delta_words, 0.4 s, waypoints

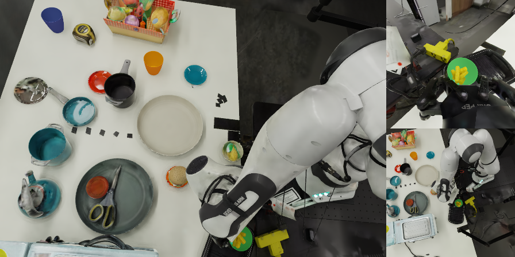R 284 906 -5, 51 68 -52, -72 0 -70, 76. Camera 963, 14 92 37, 99 -15 0

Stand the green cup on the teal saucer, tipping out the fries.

R up 25 away 1 tipaway 0 close 41
